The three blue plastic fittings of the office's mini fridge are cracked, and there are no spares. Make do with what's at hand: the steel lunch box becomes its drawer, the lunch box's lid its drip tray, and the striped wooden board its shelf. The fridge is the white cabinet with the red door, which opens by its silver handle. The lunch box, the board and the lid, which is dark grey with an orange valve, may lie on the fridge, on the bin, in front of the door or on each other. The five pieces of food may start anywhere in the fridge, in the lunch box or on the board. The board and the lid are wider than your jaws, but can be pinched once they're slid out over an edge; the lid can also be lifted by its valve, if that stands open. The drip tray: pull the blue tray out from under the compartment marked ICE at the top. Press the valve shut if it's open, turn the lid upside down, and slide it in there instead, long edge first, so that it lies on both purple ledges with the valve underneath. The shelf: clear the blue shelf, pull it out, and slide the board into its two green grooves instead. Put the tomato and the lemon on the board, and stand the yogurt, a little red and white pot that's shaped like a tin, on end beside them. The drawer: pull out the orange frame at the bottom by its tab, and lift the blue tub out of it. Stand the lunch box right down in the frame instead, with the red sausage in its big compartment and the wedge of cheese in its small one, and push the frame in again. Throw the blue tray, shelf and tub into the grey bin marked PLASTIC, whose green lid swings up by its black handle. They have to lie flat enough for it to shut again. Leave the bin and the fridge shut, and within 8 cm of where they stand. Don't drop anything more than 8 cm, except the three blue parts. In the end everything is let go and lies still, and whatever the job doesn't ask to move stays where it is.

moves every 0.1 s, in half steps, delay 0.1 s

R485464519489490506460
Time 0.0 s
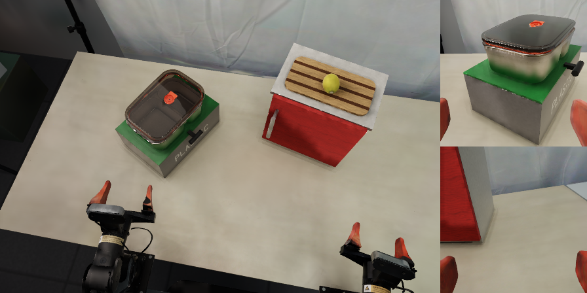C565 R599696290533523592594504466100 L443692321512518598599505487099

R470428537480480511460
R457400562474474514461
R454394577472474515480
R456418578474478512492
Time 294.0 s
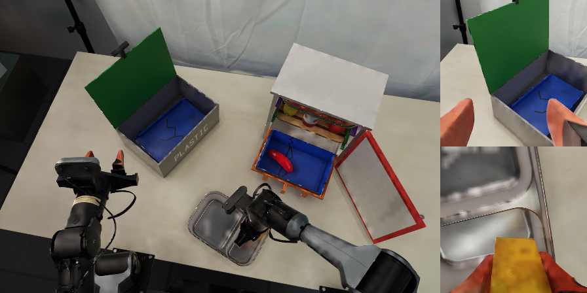C565 R527724300502600501568498573035 L436663329499538593600500501059

R485536492498494502500
R489530494
R491524493
R491520493
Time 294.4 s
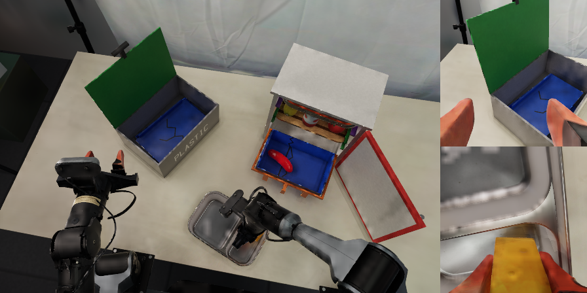C565 R526729300502600500567499574035 L436663329499538593600500501059

R491518493
R491518493
R491518493
R491514493
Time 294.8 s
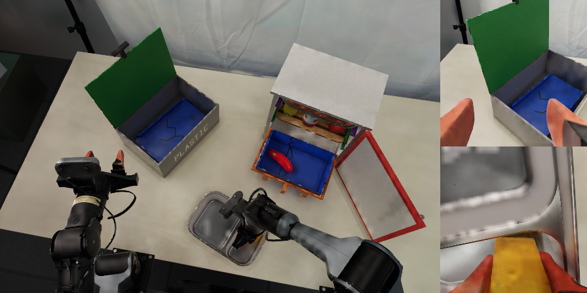C565 R526732300502600500567499574035 L436663329499538593600500501059

R493508493
R493504493
R493502493
R493500493
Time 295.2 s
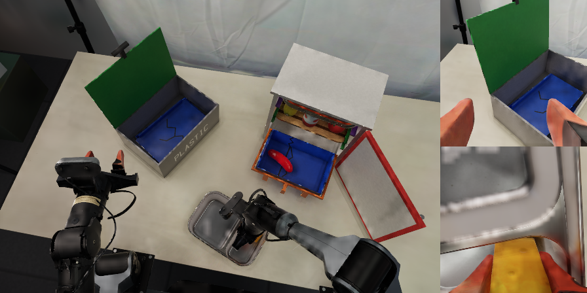C565 R526733300501600500567499574035 L436663329499538593600500501059

R493500493
R493500493
R493500493
R495500497
hold
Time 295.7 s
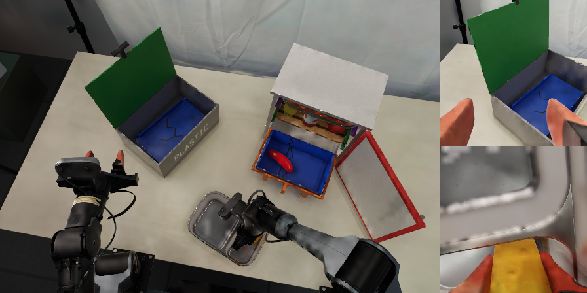C565 R525733299501600500567500575035 L436663329499538593600500501059

hold
hold
R500500500500500500515
R500500500500500500515
R500500500500500500509
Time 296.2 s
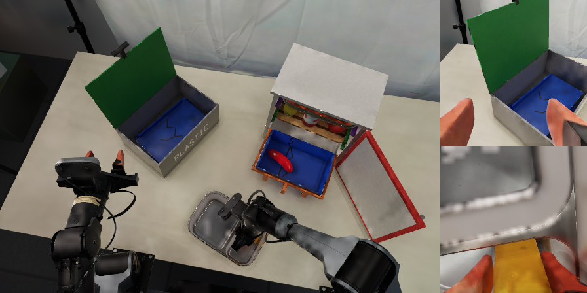C565 R525733299500600500566500575048 L436663329499538593600500501059

hold
hold
hold
R500454500
R502410500
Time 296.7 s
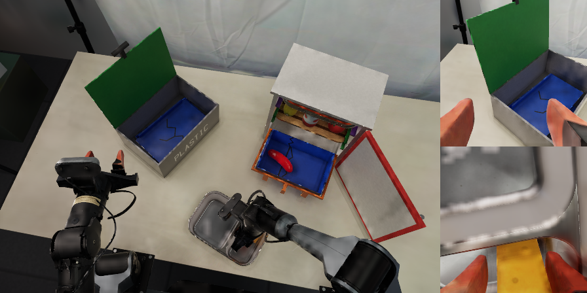C565 R525733299500600500566500575049 L436663329499538593600500501059

R507382519503502504500
R517378540505504505500
R528408558505504507500
R537432567505504507500
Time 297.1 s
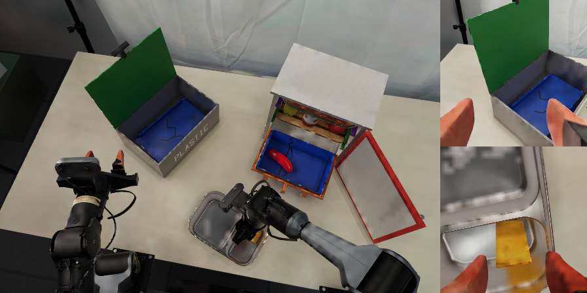C565 R526715304497600503567500574049 L436663329499538593600500501059

R540450570505504507500
R542456572507504507500
R543458574508504509500
R545462574510504509500
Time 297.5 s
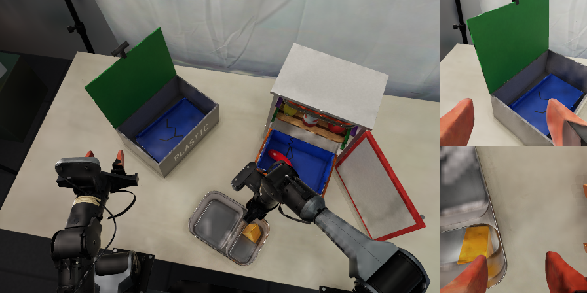C565 R533709316493600506569500573049 L436663329499538593600500501059

R545470576510502509500
R545480578508502509500
R543488578508502509500
R543498578508504509500
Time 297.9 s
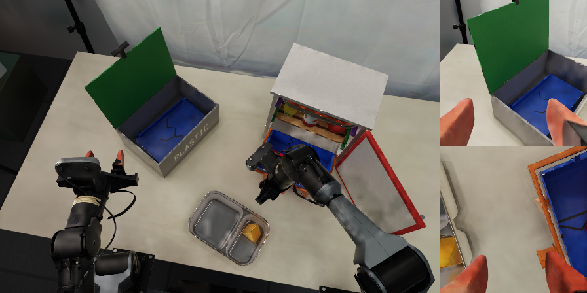C565 R540706328489599511570500571049 L436663329499538593600500501059

R544502580510504509500
R539504579511504508500
R528502560509502507500
R525500551509502507500
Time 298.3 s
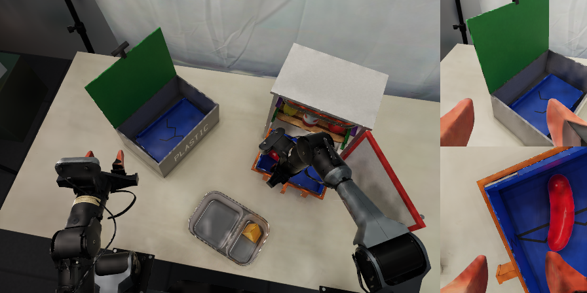C565 R547708339485598514571500570049 L436663329499538593600500501059

R522500545507502505500
R523500543507504505500
R520500537507504505500
R517498532507502503500
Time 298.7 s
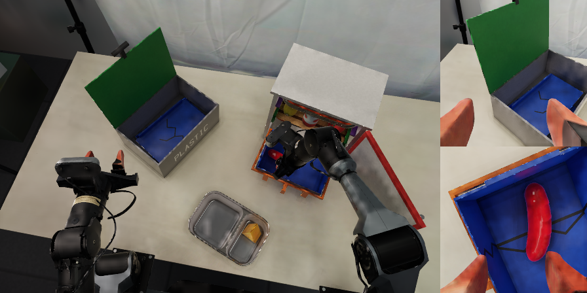C565 R550709344483597517572500569049 L436663329499538593600500501059

R513496528507502503500
R512496526507502503500
R512496526507502503500
R512496524505502503500
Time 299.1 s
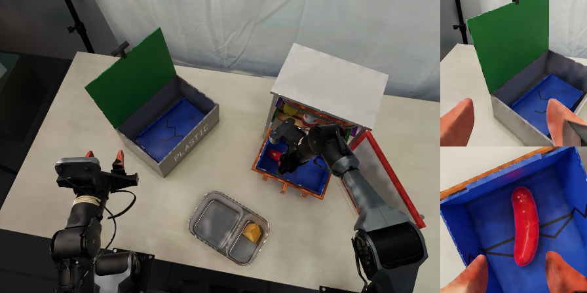C565 R552710347483597518572500569049 L436663329499538593600500501059

R512496524505502503500
R509494519
R505492515
R502492512
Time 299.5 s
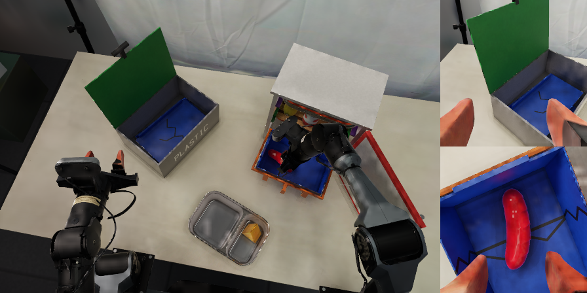C565 R553710348482596519572500569049 L436663329499538593600500501059

R502492510
R502492510
R502492510
R501494508
R503496506
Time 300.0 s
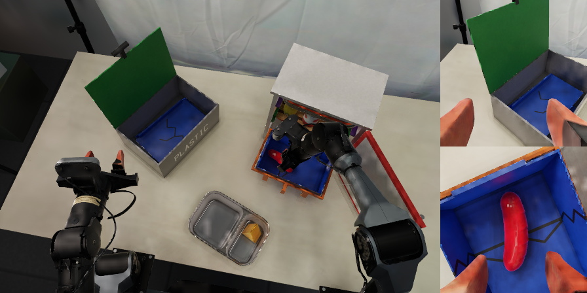C565 R553710349481596520573500569049 L436663329499538593600500501059

hold
hold
hold
hold
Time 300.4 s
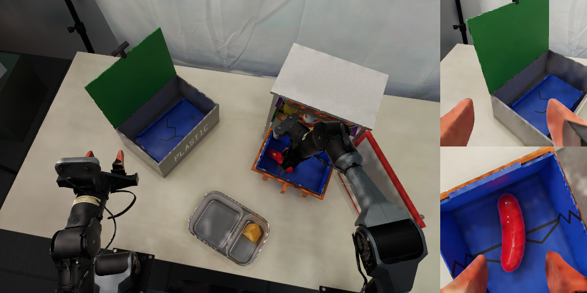C565 R554709350481596521573499569049 L436663329499538593600500501059

R492530503
R487554506
R483566507
R484556501
R484546499
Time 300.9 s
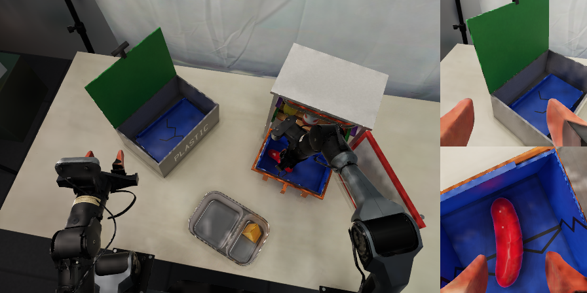C565 R553717352481596521574499568049 L436663329499538593600500501059

R486538500
R488536500
R489534498
R489528496
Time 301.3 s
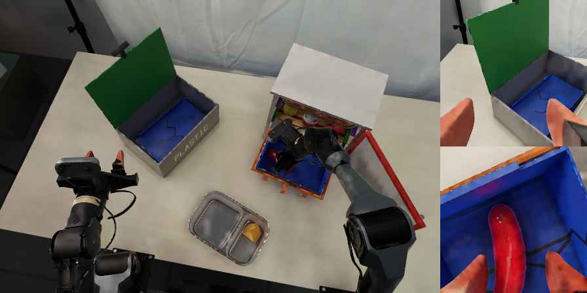C565 R552722353481596522574499568049 L436663329499538593600500501059

R491526493
R491524493
R491524493
R491522493
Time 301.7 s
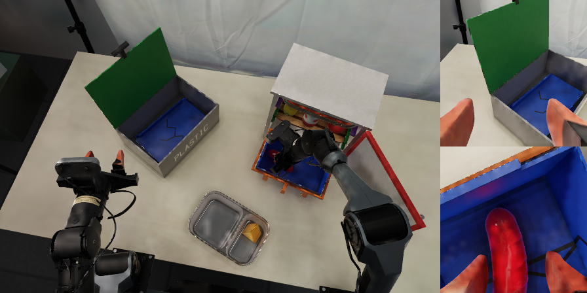C565 R551725354481596522574499568049 L436663329499538593600500501059

R491516493
R492512491
R494508491
R494506491
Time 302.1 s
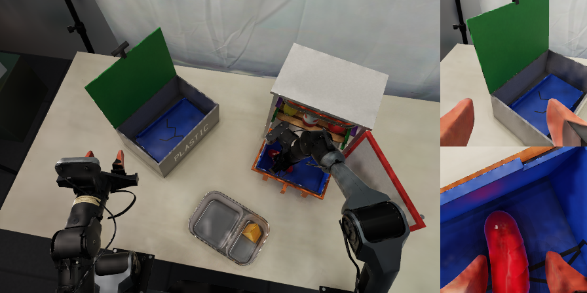C565 R551727354481596522573499568049 L436663329499538593600500501059

R494506491
R494506491
R495506493
R497504494
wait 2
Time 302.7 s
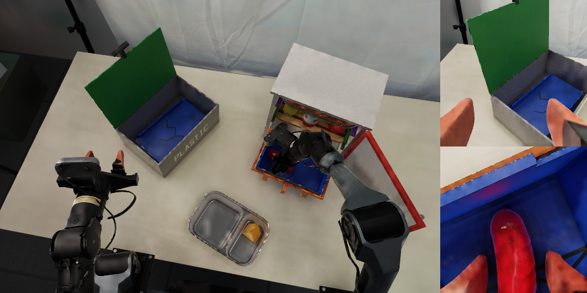C565 R550728353481596521573500568049 L436663329499538593600500501059

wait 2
R500500500500498500495
R500500500500498500495
R500500500500500500491
R500500500500500500491
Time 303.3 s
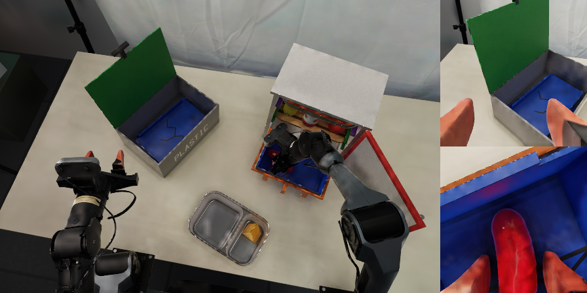C565 R550728353481596521572499569042 L436663329499538593600500501059

R500500500500500500491
R500500500500500500491
R500500500500500500491
R500500500500500500491
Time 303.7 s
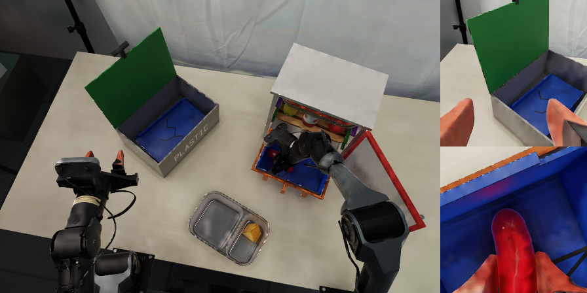C565 R550728353481596521572499569030 L436663329499538593600500501059

R500500500500500500491
R500500500500500500495
R500500500500500500495
R500454500500500498495
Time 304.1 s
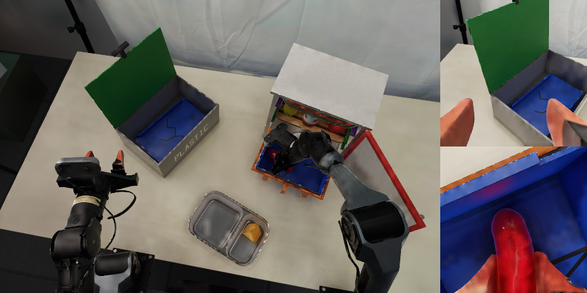C565 R550728353481596521572499569029 L436663329499538593600500501059

R500408500500500498505
R493378493502492498500
R487368484501484496500
R475410470501470494500
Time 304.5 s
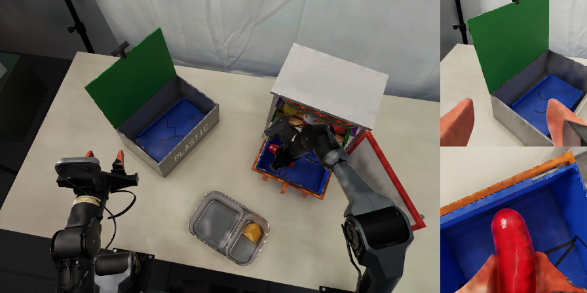C565 R549713353481596520571500571029 L436663329499538593600500501059

R467448459501460492500
R462476454501452492500
R460486452501450492500
R459490450499450492500
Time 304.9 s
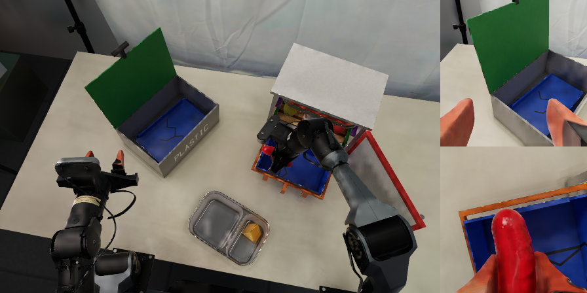C565 R542707347480597515552498585029 L436663329499538593600500501059

R459492448499452492500
R455494447499452492500
R451496447499450494500
R442500445499450494500
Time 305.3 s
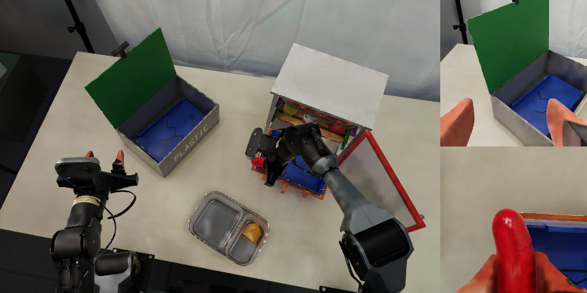C565 R534708340480597509527497596029 L436663329499538593600500501059

R438504443499450494500
R457502458499468496500
R457506460497470496500
R450510457497468496500
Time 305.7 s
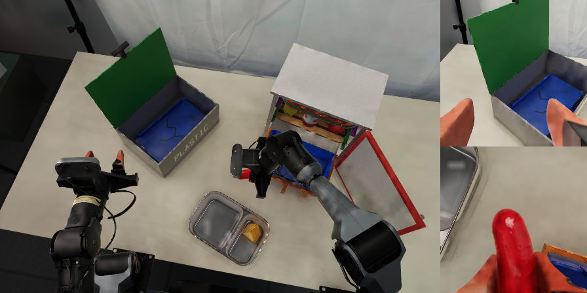C565 R524708333479598505505496600029 L436663329499538593600500501059

R453512459497470496500
R444514453497468496500
R441514451497466496500
R446512456499468496500
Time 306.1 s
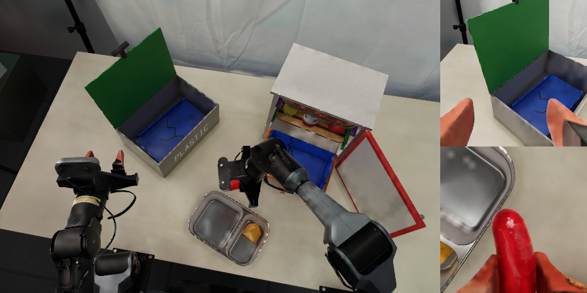C565 R515711326480598500487497599029 L436663329499538593600500501059

R446510452500466498500
R445510446500466498500
R451510451500468498500
R451518449500470498500
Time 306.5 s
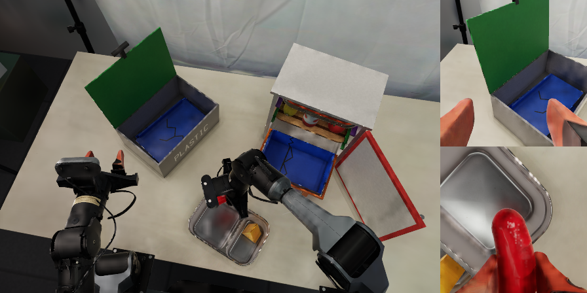C565 R505714317482598496469498595029 L436663329499538593600500501059

R451528449500468498500
R456530453500470498500
R468548469502480498500
R484560486502490500500
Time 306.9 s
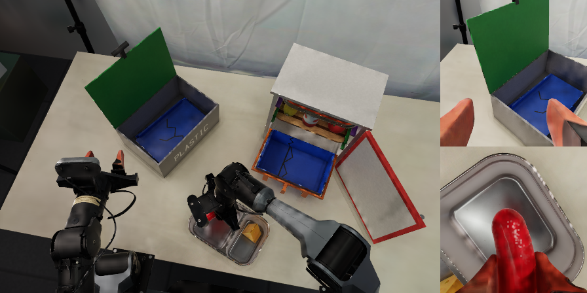C565 R498719309484598493454499589029 L436663329499538593600500501059

R493564497
R498556502
R498544500
R498534500
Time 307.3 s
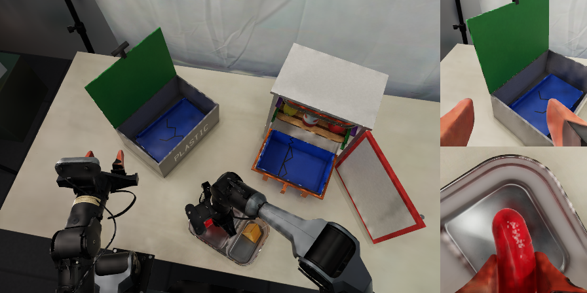C565 R497729308485599493453499588029 L436663329499538593600500501059

R498528500
R500524500
R500522500
R500520500
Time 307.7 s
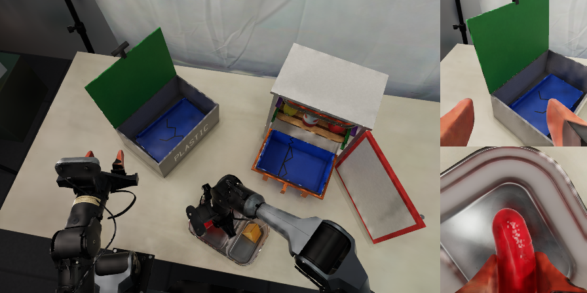C565 R497733309485599493453499588029 L436663329499538593600500501059

R500518500
R500518500
R500514500
R502508500
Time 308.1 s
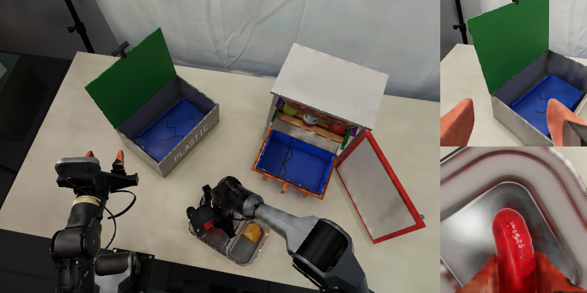C565 R497736309484599493453499588029 L436663329499538593600500501059

hold
hold
hold
hold
R500500500500500500514 L500500500500500500495
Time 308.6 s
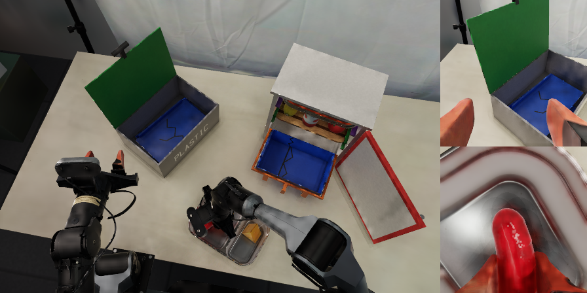C565 R497737309485599493453499588029 L436663329499538593600500501059

R500500500500500500513 L500500500500500500495
R500500500500500500507 L500500500500500500491
L500500500500500500491
L500500500500500500491
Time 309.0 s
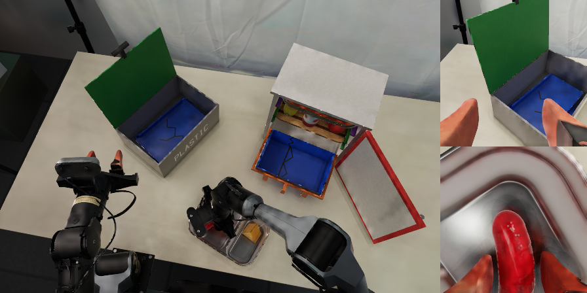C565 R497737309485599493453499588041 L436663329499538593600500501048

L500500500500500500492
L500500500500500500495
hold
hold
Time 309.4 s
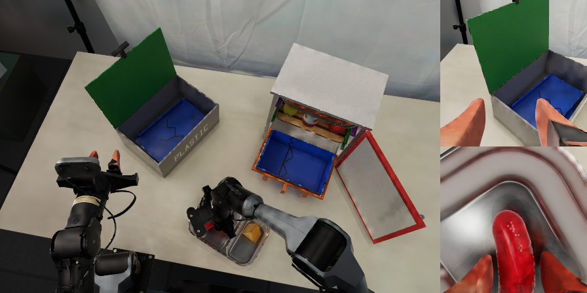C565 R497737309485599493453499588041 L436663329499538593600500501041

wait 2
R504470501
R509442505
R513416506
R511424508500500500500
R521426519502508502500 L520498521491508497500
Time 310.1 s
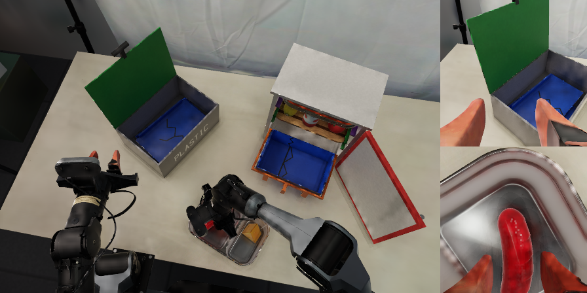C565 R498728308483598492452499588041 L436663329499538593600500501041

R531426527504514501500 L540498544485514494500
R536420535507520503500 L552500558478516491500
R539424540509524505500 L556506560479514493500
R543434542511530506500 L560510557479514495500
